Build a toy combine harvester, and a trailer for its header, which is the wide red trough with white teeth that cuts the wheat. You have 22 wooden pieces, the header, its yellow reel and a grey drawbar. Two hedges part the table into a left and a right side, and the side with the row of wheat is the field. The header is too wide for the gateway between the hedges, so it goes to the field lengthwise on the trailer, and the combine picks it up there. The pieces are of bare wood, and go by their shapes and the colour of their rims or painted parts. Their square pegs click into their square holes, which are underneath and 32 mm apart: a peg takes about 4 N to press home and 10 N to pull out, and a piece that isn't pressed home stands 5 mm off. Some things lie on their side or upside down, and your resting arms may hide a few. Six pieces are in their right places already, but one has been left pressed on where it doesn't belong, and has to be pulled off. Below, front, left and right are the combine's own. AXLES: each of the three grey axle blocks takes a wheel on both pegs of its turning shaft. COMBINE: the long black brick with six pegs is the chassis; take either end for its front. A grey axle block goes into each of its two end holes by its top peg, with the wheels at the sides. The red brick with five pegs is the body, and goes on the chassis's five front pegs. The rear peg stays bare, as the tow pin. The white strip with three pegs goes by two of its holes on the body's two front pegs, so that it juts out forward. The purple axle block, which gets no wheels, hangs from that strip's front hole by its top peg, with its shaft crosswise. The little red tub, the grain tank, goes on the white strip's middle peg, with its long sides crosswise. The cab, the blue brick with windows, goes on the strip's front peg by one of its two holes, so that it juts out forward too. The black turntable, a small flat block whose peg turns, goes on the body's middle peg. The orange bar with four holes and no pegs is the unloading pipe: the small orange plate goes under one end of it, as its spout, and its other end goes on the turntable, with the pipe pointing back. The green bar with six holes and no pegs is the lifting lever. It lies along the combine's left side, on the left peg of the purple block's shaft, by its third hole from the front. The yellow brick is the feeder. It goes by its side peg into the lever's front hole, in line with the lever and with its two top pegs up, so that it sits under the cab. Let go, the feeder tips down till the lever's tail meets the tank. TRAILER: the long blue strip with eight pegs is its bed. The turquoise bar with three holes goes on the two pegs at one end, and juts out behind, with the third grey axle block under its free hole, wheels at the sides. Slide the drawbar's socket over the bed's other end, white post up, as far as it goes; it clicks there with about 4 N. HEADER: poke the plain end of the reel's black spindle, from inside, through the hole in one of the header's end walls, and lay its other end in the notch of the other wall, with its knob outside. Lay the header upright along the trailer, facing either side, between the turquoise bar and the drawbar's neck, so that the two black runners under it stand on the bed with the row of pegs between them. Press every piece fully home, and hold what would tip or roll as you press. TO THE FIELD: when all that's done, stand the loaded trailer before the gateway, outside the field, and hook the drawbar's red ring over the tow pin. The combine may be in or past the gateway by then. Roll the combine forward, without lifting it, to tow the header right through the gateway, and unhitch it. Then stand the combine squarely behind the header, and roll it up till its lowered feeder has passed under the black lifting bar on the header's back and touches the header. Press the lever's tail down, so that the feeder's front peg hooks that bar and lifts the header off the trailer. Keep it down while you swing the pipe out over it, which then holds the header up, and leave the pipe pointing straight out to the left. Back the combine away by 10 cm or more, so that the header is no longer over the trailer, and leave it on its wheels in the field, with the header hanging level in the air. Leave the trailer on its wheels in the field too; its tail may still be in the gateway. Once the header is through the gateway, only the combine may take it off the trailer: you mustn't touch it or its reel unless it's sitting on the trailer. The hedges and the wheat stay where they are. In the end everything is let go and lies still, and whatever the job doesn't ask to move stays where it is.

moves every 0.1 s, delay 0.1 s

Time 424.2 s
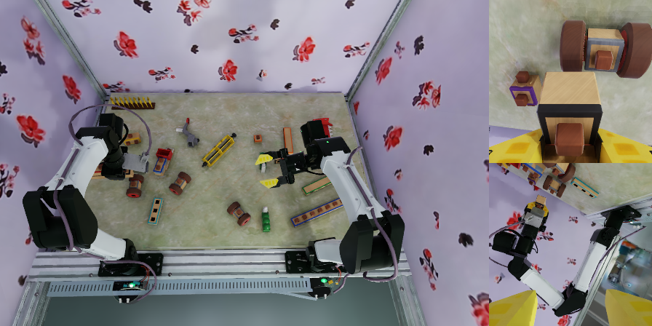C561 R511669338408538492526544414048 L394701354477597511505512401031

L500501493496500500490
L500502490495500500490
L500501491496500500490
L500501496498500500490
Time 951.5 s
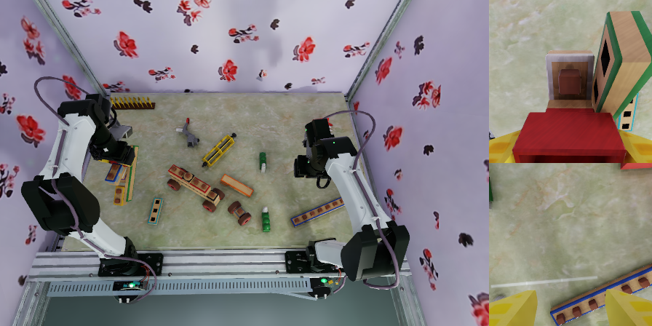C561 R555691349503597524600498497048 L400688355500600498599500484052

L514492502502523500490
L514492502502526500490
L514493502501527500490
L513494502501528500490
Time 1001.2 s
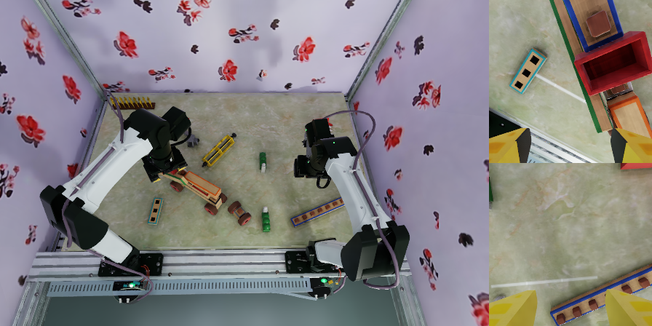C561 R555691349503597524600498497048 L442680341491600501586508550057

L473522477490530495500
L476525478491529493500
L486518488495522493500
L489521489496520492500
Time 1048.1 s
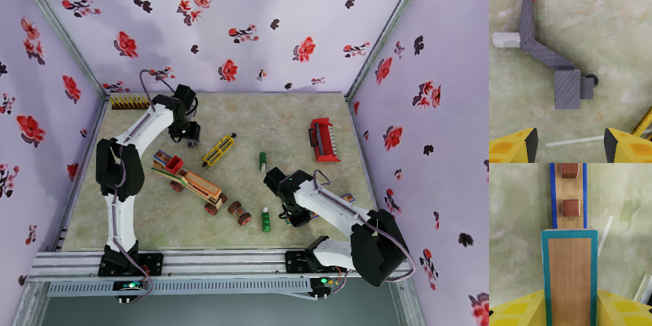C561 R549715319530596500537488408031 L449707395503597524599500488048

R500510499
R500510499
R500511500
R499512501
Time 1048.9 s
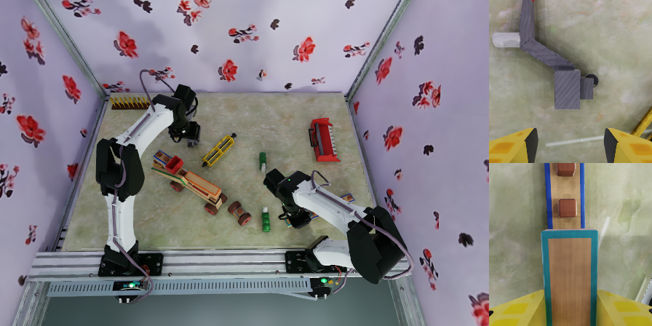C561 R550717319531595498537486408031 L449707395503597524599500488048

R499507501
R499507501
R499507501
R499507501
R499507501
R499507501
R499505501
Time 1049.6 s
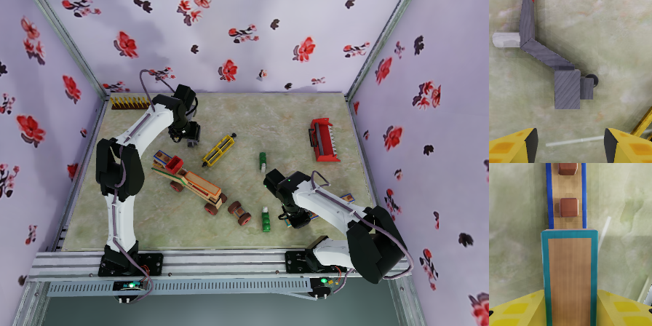C561 R550718319530595499537487408031 L449707395503597524599500488048

R498503501
R498501501
hold
hold
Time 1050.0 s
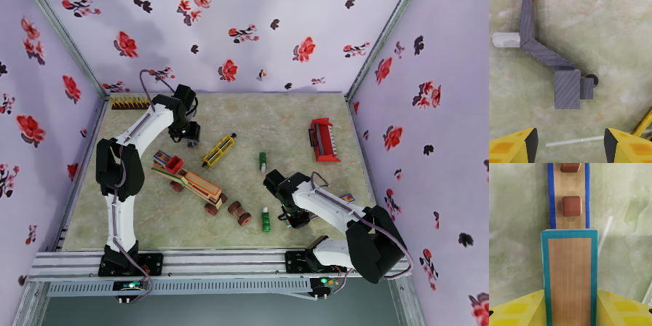C561 R549719319530595499537488408031 L449707395503597524599500488048

hold
R499501499500499500490
R498501499500498500490
R498501498
R498500499
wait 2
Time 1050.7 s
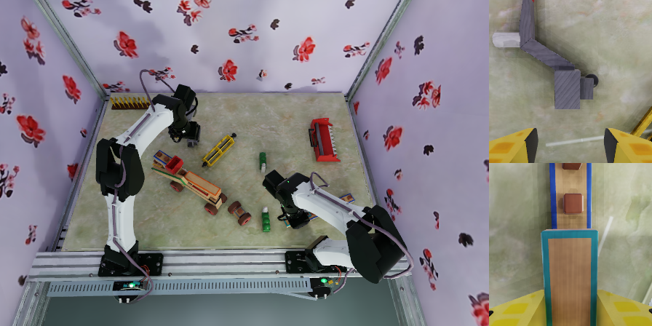C561 R549719319530595500538488408031 L449707395503597524599500488048

hold
R501500500500501500490
R503500501500502500490
R503500501
R502500500
R502500500
R502500500
R502500500
R502500500
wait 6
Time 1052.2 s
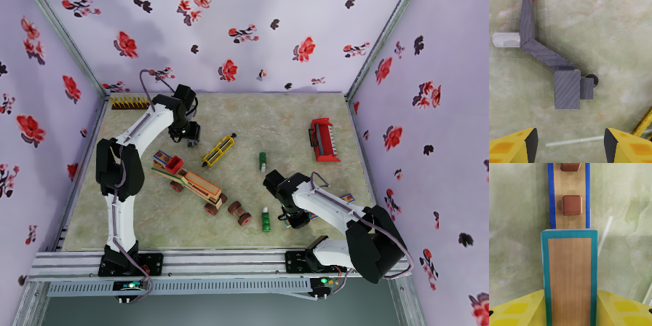C561 R549719319530595499538488408031 L449707395503597524599500488048

hold
R500502500
R500504500
R500505501
R499506501
R498505502
R498506501
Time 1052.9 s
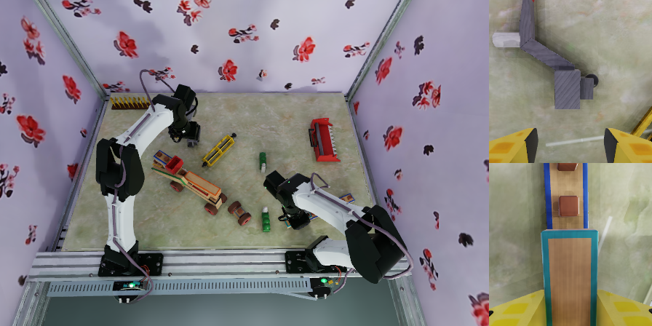C561 R550720319530595499537487408031 L449707395503597524599500488048

R499506500
R500505498
R502505496499500500490
R503505495
R504505494
R504505492
R505504492
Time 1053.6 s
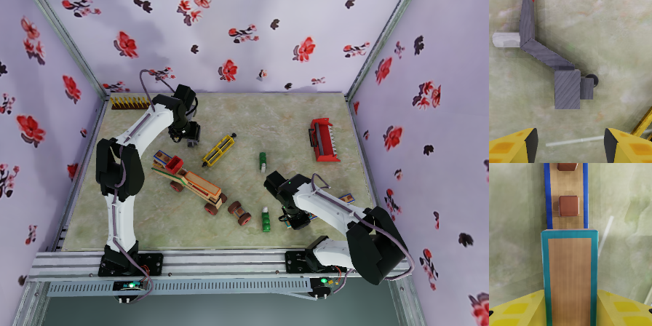C561 R550720319529596500537489408031 L449707395503597524599500488048

R506504491497500499490
R506504490496500498490
R507504490496500498490
R505504491498500500490
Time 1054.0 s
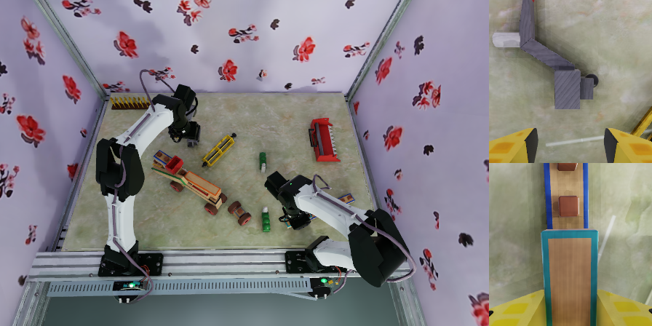C561 R550720319529596501537490408031 L449707395503597524599500488048

R504505492500500501490
R503506494502500503490
R501507496503500503490
R499507498503500504490
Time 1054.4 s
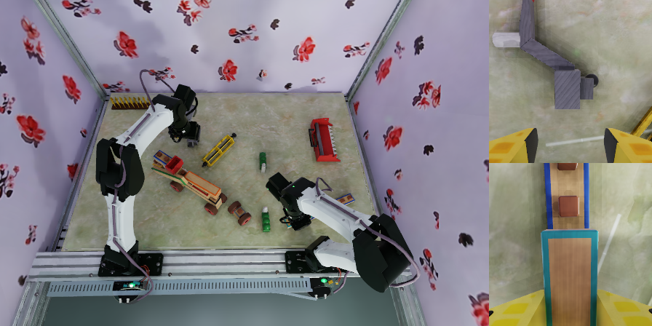C561 R550720319525597505538495407031 L449707395503597524599500488048

R498507500503500504490
R498507500502500503490
R498507500500500501490
R498507500
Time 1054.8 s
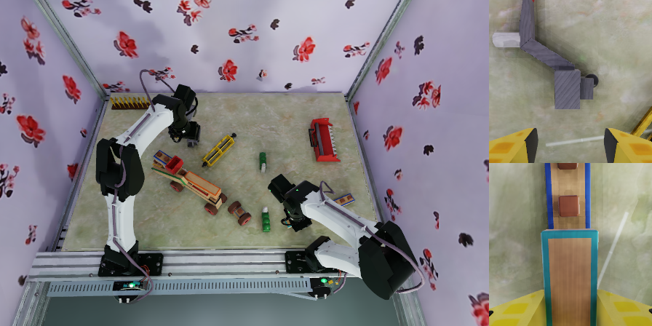C561 R550720319523597508538498407031 L449707395503597524599500488048

R498507500
R498506500
R498506501
R498506500
R498506500
R498506500
R498506500
R498506500
R498506500
R498506500
R498507500
R498506500
R497505498499500502490
R496503496498500502490
R494504496498500503490
R493504496498500504490
R492504496497500504490
R491504495497500505490
R489504495497500505490
R488504495497499506490
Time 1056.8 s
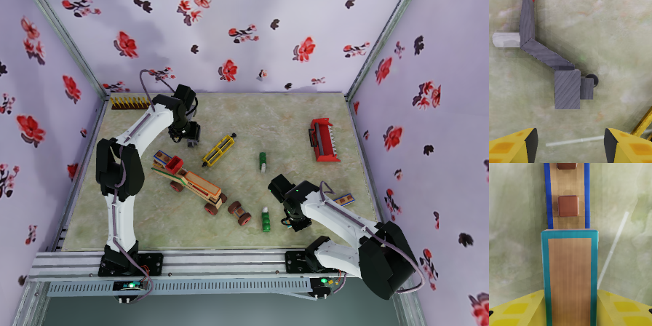C561 R550720319523597508537499407031 L449707395503597524599500488048

R489504495497500506490
R489504496497499506490
R489504495497499506490
R489504495497499506490
R489504496497499506490
R489504496497499506490
R489504495497499506490
R489504495497499506490
R489504496497499506490
R489504496497499506490
R489504496497499506490
R489504496497499506490
R489504496497499506490
R492500497498499504490
R495496498498500503490
R497491499498500501490
R498486500497499499490
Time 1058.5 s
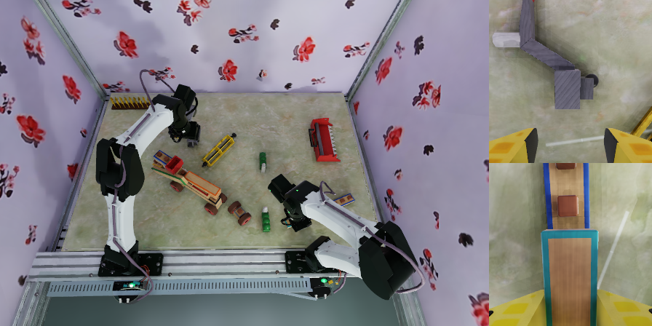C561 R550720319523597508536499407031 L449707395503597524599500488048

R497483500493498497490
R496483500489497495490
R498488498490497496490
R500491495492497498490
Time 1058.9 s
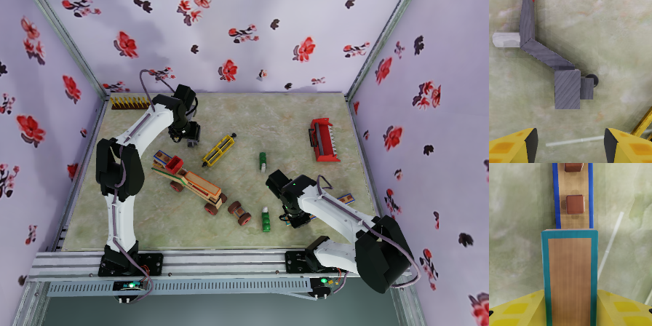C561 R549717320526597504536494407031 L449707395503597524599500488048

R501493494495498499490
R500493495496498500490
R499494497496498500490
R498494497497498500490
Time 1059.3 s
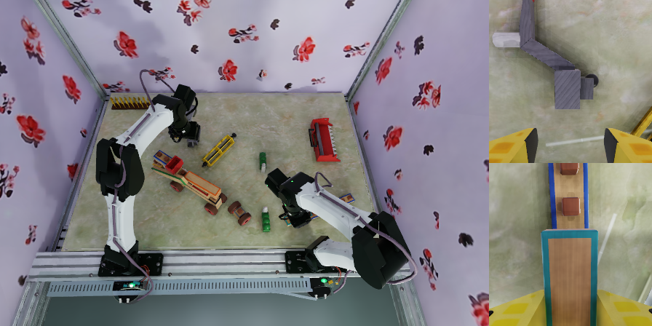C561 R549716319528596501537491407031 L449707395503597524599500488048

R498494498497498500490
R498494498497498500490
R498494498497498500490
R498494498497498500490
R498494498497498500490
R498495498497498501490
R499497497497498500490
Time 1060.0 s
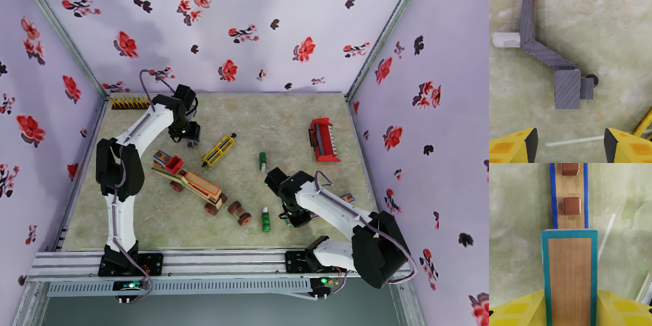C561 R549715319527596500537490408031 L449707395503597524599500488048

R500499497
R500500498
hold
R499502499
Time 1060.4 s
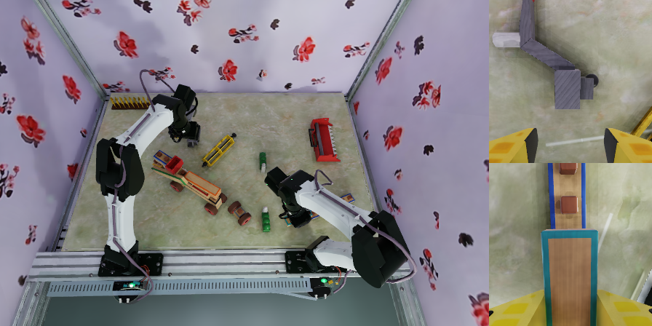C561 R549715319528596499538488408031 L449707395503597524599500488048

R499504499
R499507499
R499510499
R499510499
R499512500
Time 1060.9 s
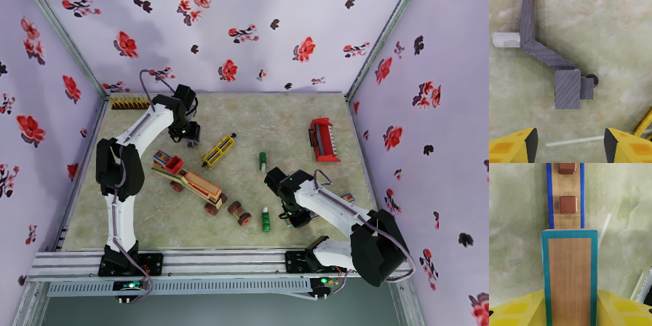C561 R549716319528596498538487408031 L449707395503597524599500488048

R498513501
R497511502
R497509502
R497507502502500502490
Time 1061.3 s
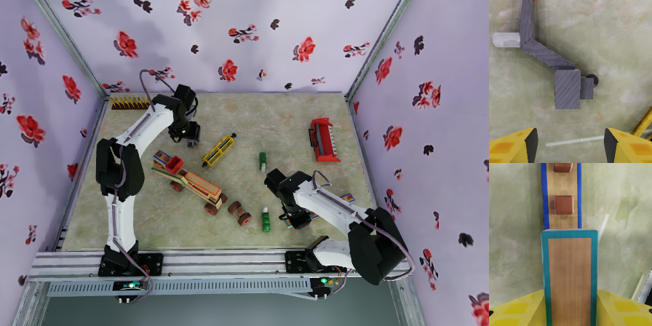C561 R550717318529596497538486408031 L449707395503597524599500488048

R497507502
R498507502
R498507502
R498507501
R498507501
R498507501
R498507501
R498507501
R498505502
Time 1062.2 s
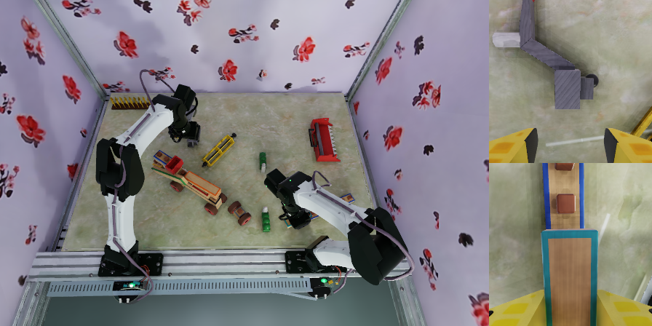C561 R549718318529596497538486408031 L449707395503597524599500488048

R498503502
R498501502
hold
hold
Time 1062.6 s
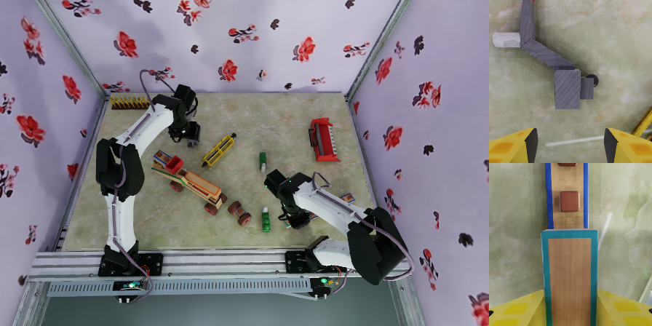C561 R549719319528596498538487408031 L449707395503597524599500488048

hold
R500502500
R500504500
R500506500
R500507500
R499506500
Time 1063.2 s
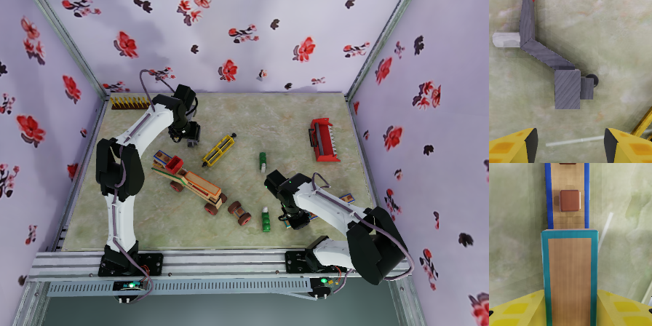C561 R549720318527596498538488408031 L449707395503597524599500488048

R499505500
R499505500
R500505500
R500505500
R500505500
R499505500
R500505500
R500505500
R500505500
R500505500
R500505500
R500505500
R499505500
R499505500
R500505498
R502505497
R503505495499500500490
R503505494498500500490
R504504492
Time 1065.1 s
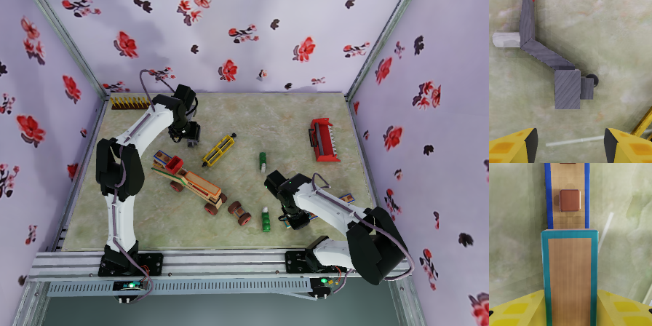C561 R549720318527596499538488408031 L449707395503597524599500488048

R504504491
R504504490
R505504490497500499490
R505504490496500498490
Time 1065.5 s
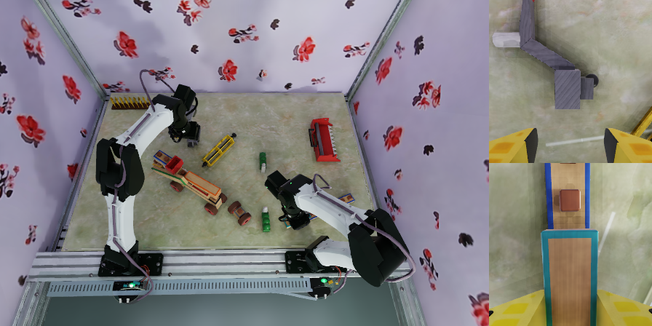C561 R549720318527596500538489408031 L449707395503597524599500488048

R505503489496500498490
R505504490499501499490
R504505492501500500490
R503506494503500502490
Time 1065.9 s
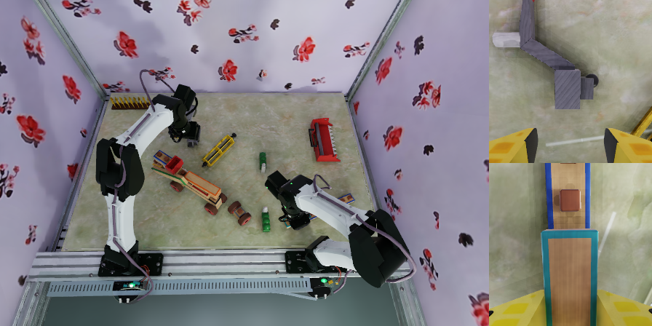C561 R549720318526597501538490408031 L449707395503597524599500488048

R502507496504501502490
R500507498505501502490
R499507500505501502490
R496502503504501502490
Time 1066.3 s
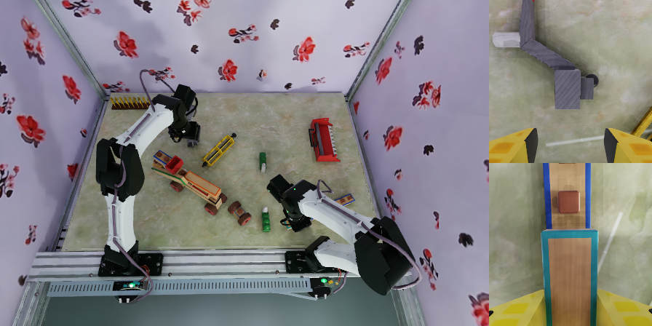C561 R550721318525597505539495408031 L449707395503597524599500488048

R496500504503501502490
R496500504503501502490
R496500504503501502490
R496500504503501502490
R496500504503501502490
R496500504503501502490
R496500504503500502490
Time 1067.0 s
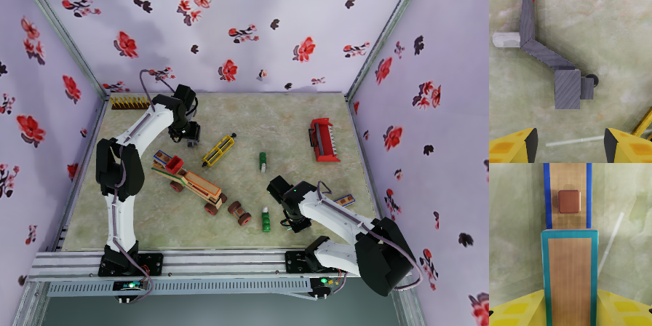C561 R550722318525597505538495408031 L449707395503597524599500488048

R496500504502500502490
R497500503
R497500503
R497500503
R497500503
R497500503
R497500503
R497500503
R497500503
R497500503
R497500503
R497505499500500502490
R497509496498500502490
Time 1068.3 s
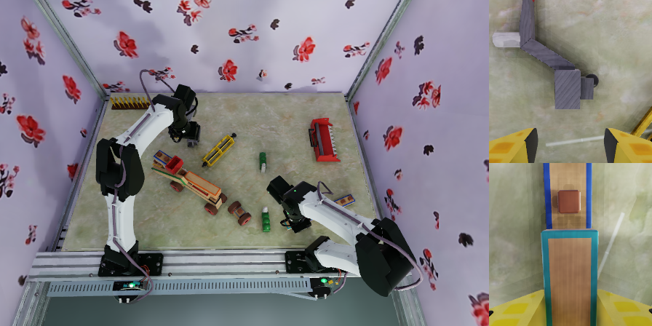C561 R550722318524597506538496408031 L449707395503597524599500488048

R496511493496501503490
R496511492495501503490
R496510490493501503490
R495512488493501504490
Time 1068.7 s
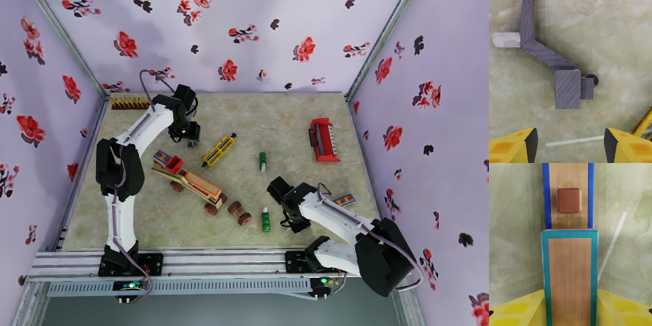C561 R550723318524597507538497408031 L449707395503597524599500488048

R494512488493500504490
R494511488493500504490
R495511488493501504490
R495511488493501504490
R497508492495500502490
R499505495496500501490
R500503497498500499490
R501500500499500498490
R501496500
R501493500
R501493499
R501493500
R500493500
R500493500
R500493500
R500493500
R500493500
R503494499
R506496496498500497490
R508498494497500496490
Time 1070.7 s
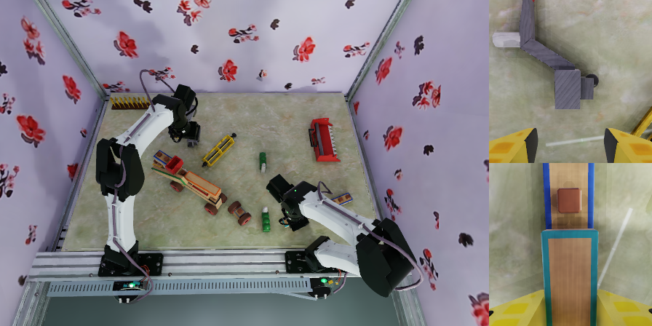C561 R548721320521597509538500408031 L449707395503597524599500488048

R508498494497500496490
R508498494497500496490
R508498494497500495490
R508492494497500495490
R509485494497500495490
R509477493497500495490
R512472490496500494490
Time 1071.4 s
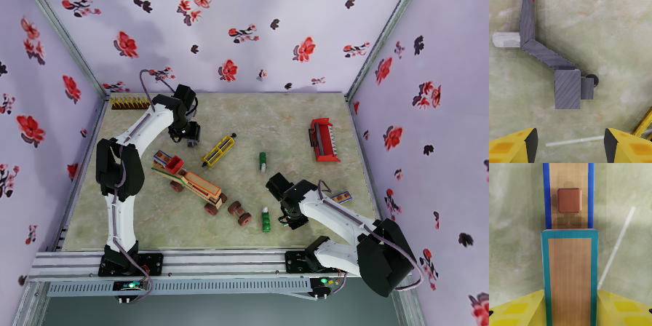C561 R546719321519598510538502408031 L449707395503597524599500488048

R512467488496499494490
R512465487495499494490
R499461490495495493490
R486459494495492493490
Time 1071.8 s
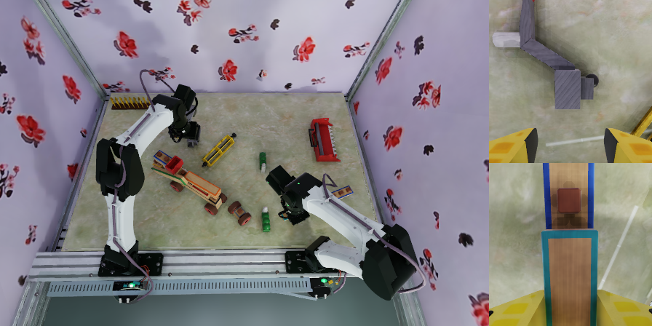C561 R545710322518598512539504408031 L449707395503597524599500488048

R477467495495490493490
R476478495494491492490
R482486492494493491490
R480490491495493491490
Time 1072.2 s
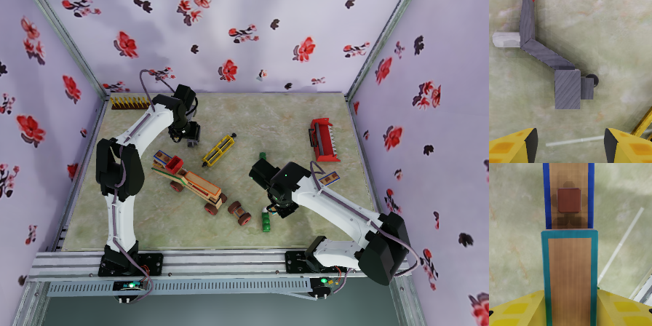C561 R532699325515598515550505414031 L449707395503597524599500488048

R477491491496493492490
R478493491497493492490
R478497490497494493490
R481500488498494493490
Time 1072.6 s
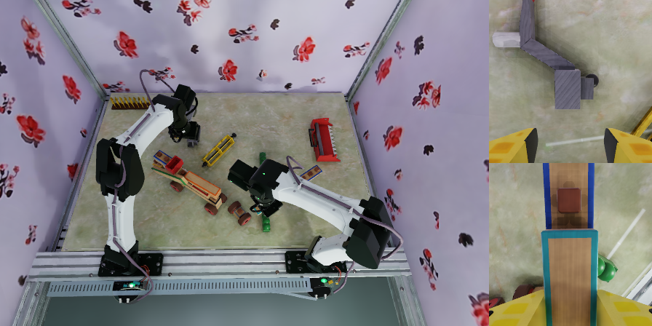C561 R518696324514598516559505419031 L449707395503597524599500488048

R484502488498495492490
R488502490498496493490
R493504493498498493490
R498506494499498494490
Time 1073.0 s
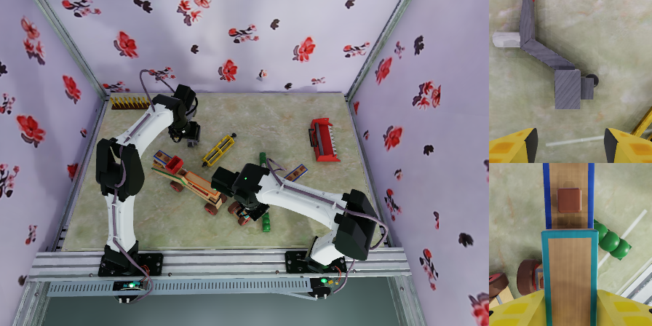C561 R510697322514598516564503423031 L449707395503597524599500488048

R500507494499498494490
R500507495499498494490
R500508496500499495490
R499507497500499495490
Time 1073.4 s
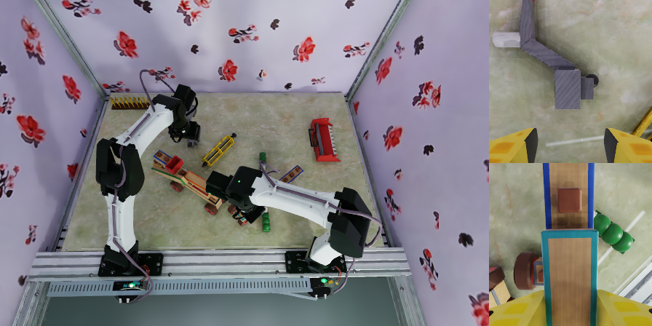C561 R507699320516598515566501425031 L449707395503597524599500488048

R498506497500499496490
R499507497500499496490
R501505498500499496490
R503503499500500496490
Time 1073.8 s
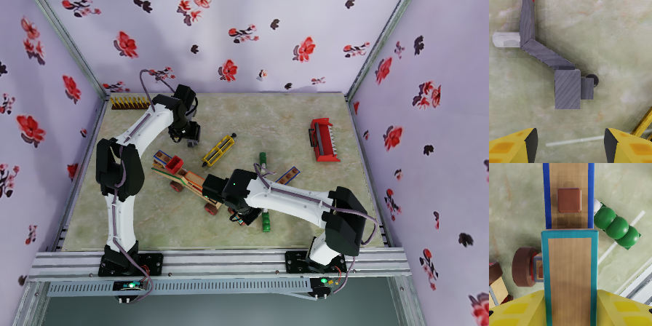C561 R505701320515598516567502425031 L449707395503597524599500488048

R505502499500500495490
R506502499500500495490
R506501499500500496490
R506501499500500496490
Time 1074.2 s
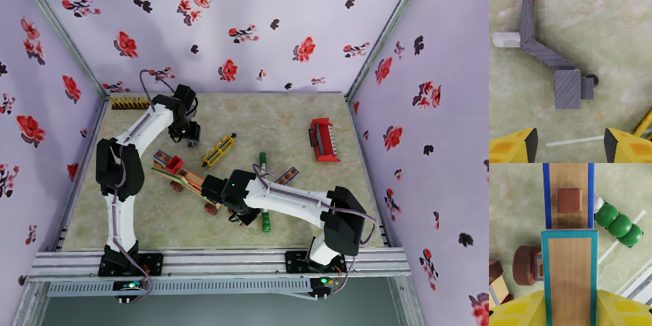C561 R505701320515598516566502425031 L449707395503597524599500488048

R506501499500500496490
R507501499500500495490
R507501499500500495490
R507501499500500495490
R507501499500500495490
R507501499500500495490
R507500499500500495490
R507500500500499496490
R507499500500499496490
R508499500500500496490
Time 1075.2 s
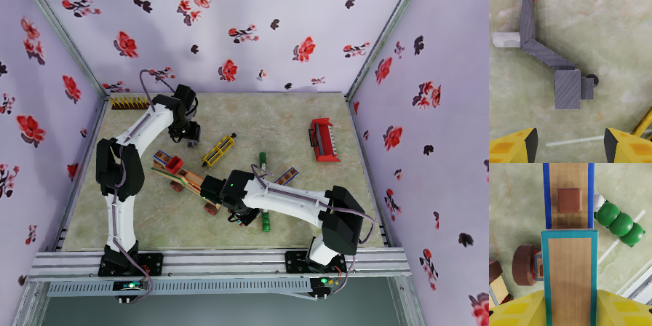C561 R504702320515598515566501425031 L449707395503597524599500488048

R508499499500500496490
R506501507501500496490
R505504515501500496490
R503507522501500497490
R503508526501500497490
R501506525
R500507520
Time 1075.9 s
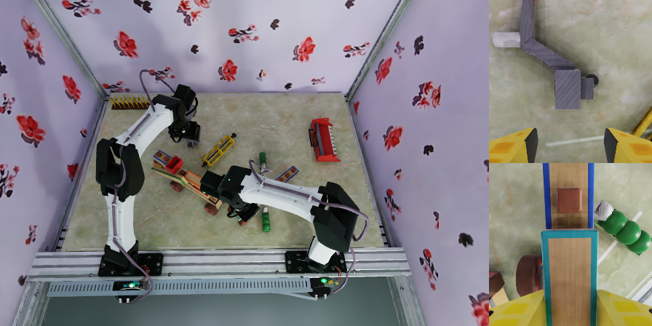C561 R504704323518597513565498424031 L449707395503597524599500488048

R501508516503498500490
R502509514503498499490
R504510512502499499490
R506513510502499498490
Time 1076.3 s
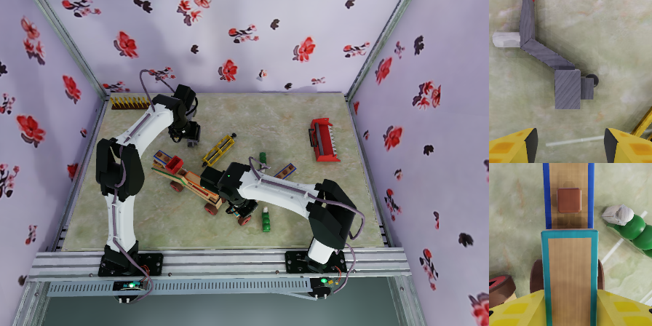C561 R503706327516598514565500424031 L449707395503597524599500488048

R507514509501499497490
R508515509501499497490
R508514509501499497490
R509511507501499497490
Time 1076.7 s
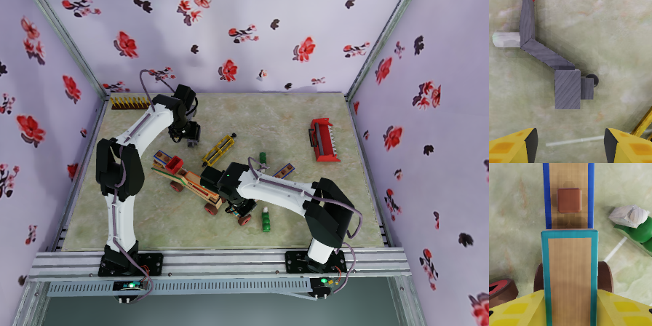C561 R502708328516598515565501424031 L449707395503597524599500488048

R509508506501498497490
R509507505501498497490
R509506505501499496490
R509506505501499496490
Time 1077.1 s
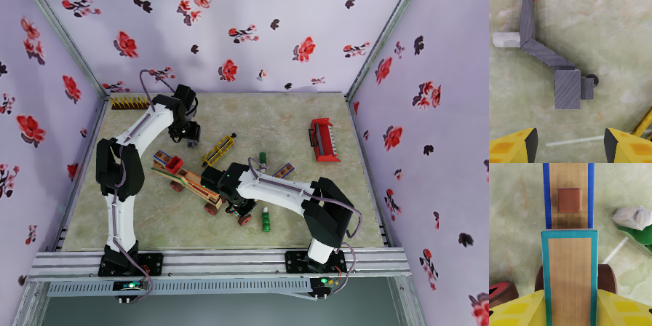C561 R502709328516598515566501424031 L449707395503597524599500488048

R509506505501499496490
R509505505501499497490
R509505505501499497490
R509505505501499497490
R509505505501499497490
R509505505501499497490
R509505505501499497490
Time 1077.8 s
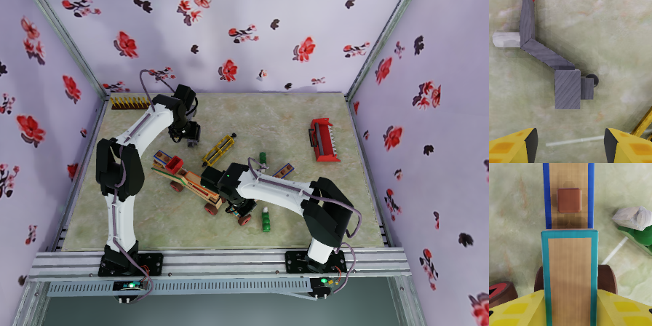C561 R503709328516598515566501425031 L449707395503597524599500488048

R508504504501499497490
R505502503
R502500502
R502500501
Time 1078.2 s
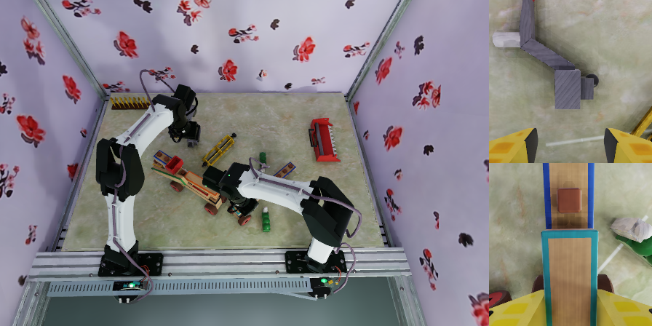C561 R504710329518597515566500425031 L449707395503597524599500488048

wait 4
R501502501499501498490
R501504501497501496490
R501506501495502495490
R500504501494502494490
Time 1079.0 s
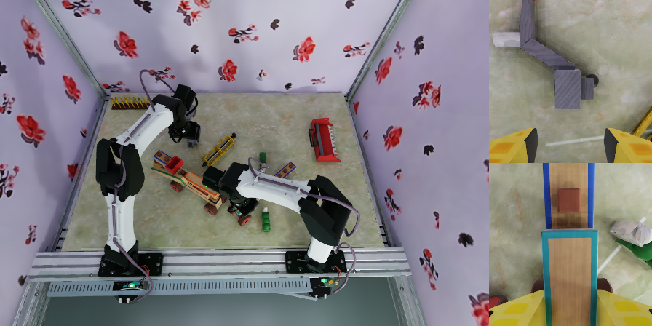C561 R505713330521597514566496425031 L449707395503597524599500488048

R499499500495501496490
R500496497496501498490
R501496496497501499490
R501496496497501499490
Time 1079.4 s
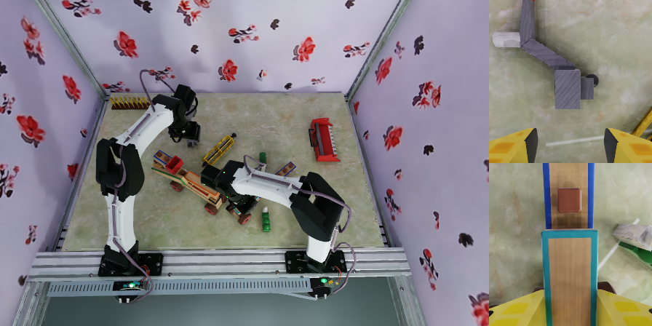C561 R504713331524596512565494424031 L449707395503597524599500488048

R501496496497501499490
R501496496497501499490
R501496496497501499490
R501496496497501499490
R500496496497501499490
R501498495
R501499496
R501500496
